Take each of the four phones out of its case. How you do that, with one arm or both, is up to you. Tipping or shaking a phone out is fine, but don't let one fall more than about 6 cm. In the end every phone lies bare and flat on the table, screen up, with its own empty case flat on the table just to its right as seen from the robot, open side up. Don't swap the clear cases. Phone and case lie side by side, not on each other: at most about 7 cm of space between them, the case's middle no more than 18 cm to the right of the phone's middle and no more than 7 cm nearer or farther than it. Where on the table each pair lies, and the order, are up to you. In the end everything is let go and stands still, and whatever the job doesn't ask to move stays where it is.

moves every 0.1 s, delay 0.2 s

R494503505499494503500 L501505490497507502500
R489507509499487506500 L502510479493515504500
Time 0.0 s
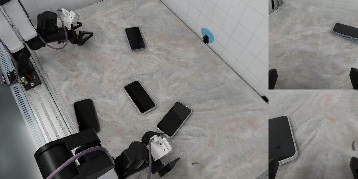C558 R533699314581536547549505413093 L446697453575533557562491422093

R484508514499482507500 L502511471491521505500
R483507516499479507500 L502510465491526505500
R484501519498476505500 L501507460492529505500
R489493518499474502500 L500504457493531505500
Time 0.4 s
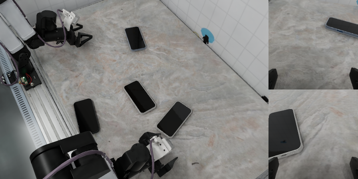C558 R529703316572543555558509419093 L446698448581538545552487416093

R492486520499473499500 L500498455495533504500
R491487521499472499500 L500495453496534503500
R487489522499471500500 L499495450496534503500
R486489520499471500500 L498495448496534503500
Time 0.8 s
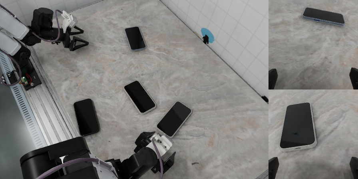C558 R527702320557545569573510433093 L446697438589542520529485405093

R486487520499471500500 L496495446496534503500
R485486520499472500500 L496493447497534502500
R484487520499472500500 L495492445498533502500
R483489519499472501500 L494491445499533501500
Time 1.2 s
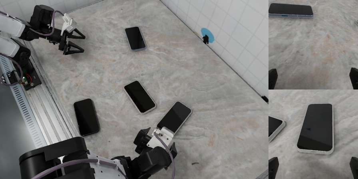C558 R524699326537547580588511453093 L445696426589545493501484401093

R482491518499473503500 L494490444500533500500
R481493518499473505500 L493490446500533500500
R478494517499473506500 L493490447500532500500
R477494517500472506500 L493490449500531501500
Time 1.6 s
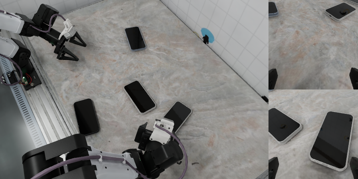C558 R523696331518548586596510474093 L445695411582547468472485405093

R475493517500472506500 L492492451499531502500
R474492517500472507500 L491494453499530502500
R474491515500472507500 L490494455499530502500
R474491514500472508500 L488493456498530502500
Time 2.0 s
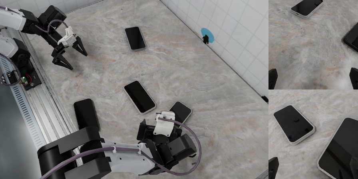C558 R520694336497551586599513497093 L444693398568550447445487418093

R477492512499473506500 L489492459498529502500
R480493511499473504500 L488492461498529502500
R484494510499474501500 L490493466500529500500
R488495509500475499500 L493493470501528499500
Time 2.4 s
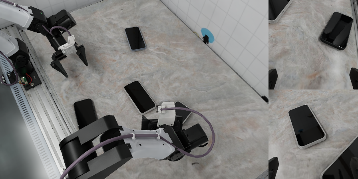C558 R519693341476553581597513521093 L444693386549554431424488437093

R489499510500477498500 L498494476502527496500
R490503510500479497500 L501496479503527494500
R488507508500485499500 L500501483502519495500
R487509506499490500500 L498504485501512497500
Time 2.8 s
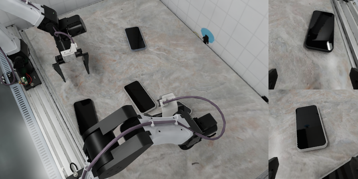C558 R521693346463555575591505541093 L446692379531556423409495459093

R487508504499494502500 L495506487500506499500
R489507504499496503500 L498507489500504500500
R491508504499498503500 L498509491
R492509505 L498510492
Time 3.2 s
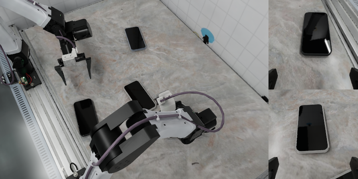C558 R519695348459556572588503548093 L446693375526557422405500469093

R492509505499499502500 L498510492499500503500
R490511504498499504500 L498509492
R491509502498499505500 L497507493499500503500
R491507500498500506500 L497505496498500503500
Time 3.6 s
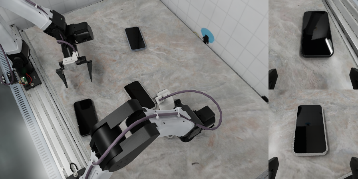C558 R519696350460557572587499549093 L447696374525557422405501470093

R491507499498500506500 L495504497498500504500
R491506499498500506500 L494503497498500504500
R490506498497500506500 L494503497498500504500
R490505498497500507500 L494503497498500504500
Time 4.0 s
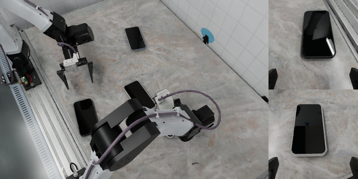C558 R520696350461557572587498549093 L448696373526557422405502470093

R490505498497500507500 L493503497498500504500
R489505498497500507500 L493503497498500505500
R490505498497500507500 L493503497498500505500
R490505498497500507500 L493503497498500505500
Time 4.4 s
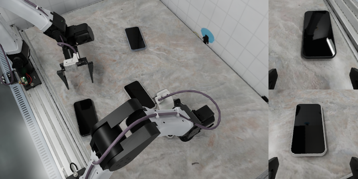C558 R520697350461557572587498549093 L448696373526557422405502470093

R490505498497500507500 L493503497498500505500
R490505498498500507500 L493502497498500505500
R490505498497500507500 L493503497498500505500
R490505498498499506500 L493502497498500504500
R490504498498499506500 L494502497498500504500
R490504498498499506500 L494502497498500504500
R490503498498499506500 L494502497498500504500
R490503498498499506500 L494502497498500504500
R490503498498499506500 L494502497498500503500
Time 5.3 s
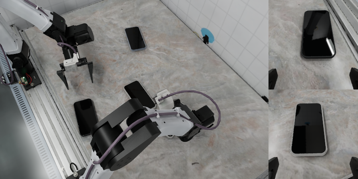C558 R520697350461557572587499549093 L448696373526557422405502469093

R490503498498499506500 L494502497498500503500
R490503498498499505500 L494502497498500503500
R491502498498500505500 L496500497498501503500
R493501499499500504500 L496500497
R494500498499500504500 L496500497
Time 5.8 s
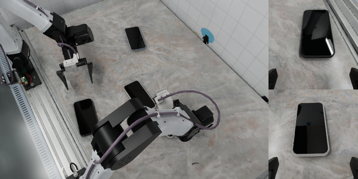C558 R519698350459557571587501549093 L447697373526557422405501469093

R495500499499500503500 L496499497
R495500499499500503500 L497499497
R496500499500500503500 L497499497
R496500498499500503500 L497499497
R496500498499500503500 L497499497
R496500499500500503500 L497499497
R496500499 L497499497
R496500499 L498498498
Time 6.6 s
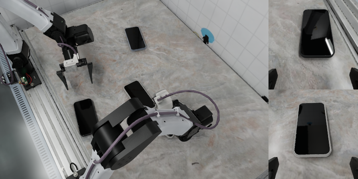C558 R518698350459557571587502549093 L447697373525558422405500469093

R497500499 L498498498
R496500499 L498498498
R496500499 L498498498
R496500499 L498498498
R499502500500500501500 L503498499500500498500
R501504502500500498500 L508499500502500495500
R497509505 L508503492501499495500
R494515508500499498500 L508508484501499496500
R494517511 L507514479501498497500
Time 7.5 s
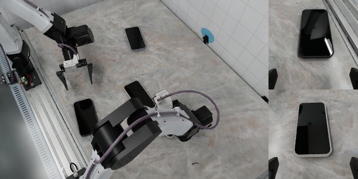C558 R517699350458557571587502550093 L447697372525557422405501470093

R496517513501499497500 L509517480502496497500
R498516514501500497500 L514518483502495497500
R498515516501501497500 L517517485501494497500
R499514516501501497500 L519516486501494496500
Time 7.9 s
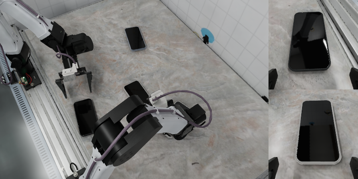C558 R513704353456557569585502552093 L446702364522557421404500473093

R500513515501502497500 L517514488501494495500
R502510512501502497500 L516509491501495495500
R504510508501502498500 L514508497501495495500
R505510505 L512508501501496495500
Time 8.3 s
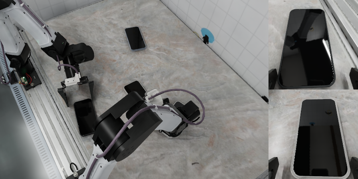C558 R511708357456557569585502552093 L448708358522557421404499472093

R505511503 L509509503501496496500
R504511502 L506510503501497497500
R503512501 L504510503502497498500
R500509498498501501500 L500509504503497500500
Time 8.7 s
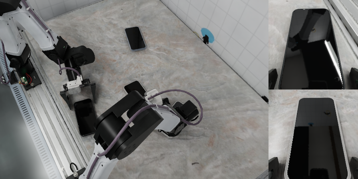C558 R511709358457556571586500552093 L450709357525556421404500471093

R499506497496501501500 L497507505503497502500
R499506496496501501495 L496507505504498502495
R499506496496501501495 L496507505504498502495
R499506496496501501494 L496507505504498502494
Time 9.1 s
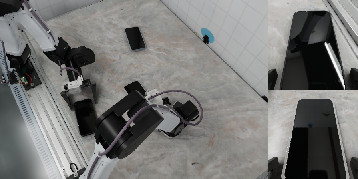C558 R511709359457555571586500552091 L450709357525554420404500471091

R499506496496501501494 L497507505504497502494
R499506496496501501494 L497506505504497502494
R499506496496501501494 L497506505504498501494
R499506496496501501494 L497506505504498501494
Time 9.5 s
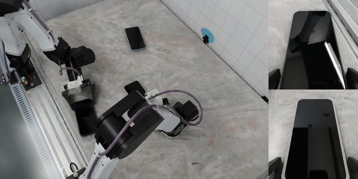C558 R511709359457555571586500552083 L450709357525555420404500471083

R499506496496501501494 L497506505504498501494
R499506496496501501494 L497506505503498502494
R499505497497501501494 L497506505503498502494
R498505497497501501494 L497506505503498502494
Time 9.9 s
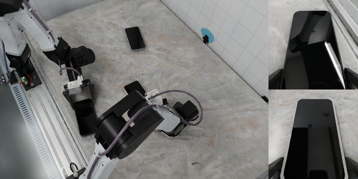C558 R512709359457555571586500552075 L450709357525555420404500471075

R498505497497501501495 L497506505503498502495
R498505497497501501495 L497506505503498502495
R498505497497501501507 L497506505503498502507
R498505497497501501500 L497506505503498502500
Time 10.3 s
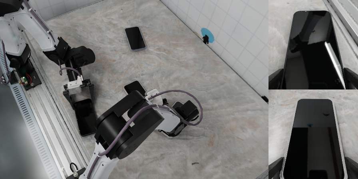C558 R512709359457555571586500552075 L450709357525555420404500471075

R498505497497501501500 L497506504503498502500
R498505497497501501500 L496505503503498502500
R499505497497501501500 L497505503503499502500
R498505497497501501500 L497505503502499502500
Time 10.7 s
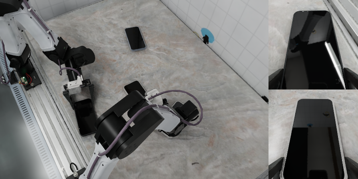C558 R512709359457555571586500552075 L450709357525555420405500470075

R498505497497501501500 L498505503
R499505497497501501500 L498505503
R499505497497501501500 L498505502
R498505497497501501500 L497505502
R499505497497501501500 L497505502
R498505497497501501500 L498505502
R499505497497501501500 L497505502
R496488489490500500500 L493493509508496505500
R494471482482500499500 L490481516515492509500
R497465475477500494500 L489475525521489509500
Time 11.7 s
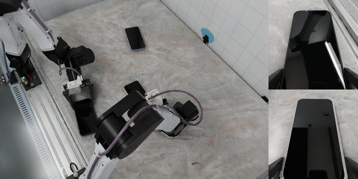C558 R511709359457556571586501552075 L450709358525556421405500469075

R501460474477498488500 L494472527522488507500
R506454476481496484500 L497470529522488505500
R510450478484494481500 L498466530522488504500
R513447478486493479500 L498462534523489503500
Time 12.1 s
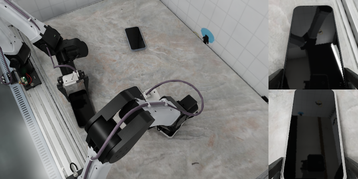C558 R510705349460577550586513549075 L445704367527576442409500458075

R515446478488492478500 L497459536523489503500
R516444479490491478500 L497457538523490502500
R517443479491490477500 L496455539522491502500
R517444481492490478500 L497457538521493501500
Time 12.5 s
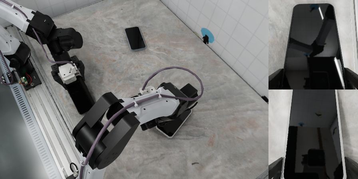C558 R513698339472592526586513549075 L441696379525591468414506450075

R516445484494490479500 L497458538520494501500
R514452491498491482500 L500465530515495499500
R514454490498491482500 L501466532515496499500
R515454489498491482500 L500466534516497500500
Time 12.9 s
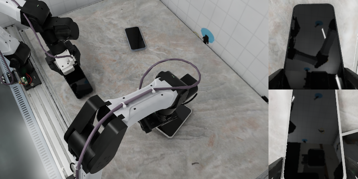C558 R516690330484598507585511551075 L437688390520597489416511446075

R515455493500491483500 L504467529514498498500
R516454492500491482500 L503468531515499499500
R516454489498491481500 L501470534517499501500
R514457492499491483500 L503473530515499501500
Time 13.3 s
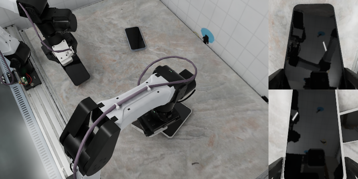C558 R519685322495599490584509553075 L433681401514599508418516446075

R515457490498491482500 L503473533516500502500
R516457487496491481500 L501473537518500504500
R515460491498492483500 L502475532515500503500
R516459488497492482500 L501474535517500504500
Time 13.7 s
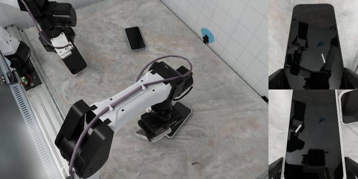C558 R521680315507597477583508556075 L430676411506597525417518447075

R517459485495492480500 L500474538519501505500
R515461490498492482500 L502477533516501504500
R515462487496492481500 L501476536518501505500
R515465483493492480500 L501475540520502506500
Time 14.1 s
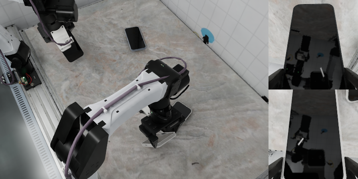C558 R524674309520591465581504559075 L428671421497592540416519450075

R513470487495493484500 L503478533517501504500
R513471485493493482500 L504478537519502505500
R516471484492493480500 L504477541522502507500
R516472481489492477500 L504479547525502509500
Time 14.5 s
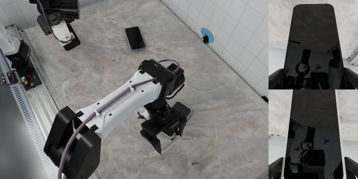C558 R527670304532584455579502561075 L426668429490584553414519453075

R518472481488492475500 L504480549527503510500
R519474483488492474500 L504484547527504512500
R519476484488493473500 L504488545527505513500
R518478486487493473500 L506492542527505514500
